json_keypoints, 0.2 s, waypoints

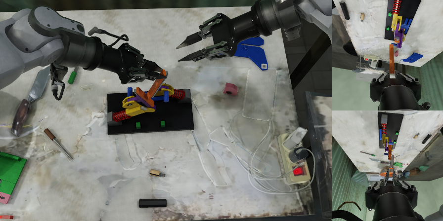R 504 -61 328, -7 85 -52, -99 -10 -2, 30. L 488 -16 264, 3 -78 -63, 98 15 -13, 16. Camera 119 -7 996, 35 -2 -94, -5 -100 0
{"right": {"points": [512.4, -162.8, 391.0, 528.8, -58.2, 329.1, 479.2, -63.1, 327.9]}, "left": {"points": [483.6, 77.6, 339.6, 505.1, -13.1, 261.8, 470.0, -18.3, 266.5]}}

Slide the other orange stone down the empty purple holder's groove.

{"right": {"points": [512.4, -162.5, 391.0, 529.0, -57.9, 329.2, 478.9, -62.8, 327.9]}, "left": {"points": [494.9, 71.5, 336.0, 510.5, -24.6, 265.2, 490.6, -25.9, 265.4]}}
